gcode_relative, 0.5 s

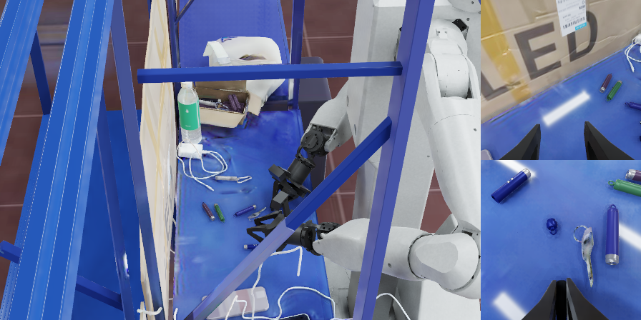R 330 40 26, 57 46 -68, 62 -79 -1, 8. L 400 225 146, 82 -50 -29, -55 -82 -14, 37. Camera 503 1522 1564, -4 -74 -68, -100 5 0

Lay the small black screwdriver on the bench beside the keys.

T1 G91 G1 X-2.0 Y5.6 Z-11.9 A-0.2 B1.1 C0.4 S0.0
T2 G91 G1 X0.0 Y0.0 Z0.0 A0.0 B0.0 C0.0 S37.5
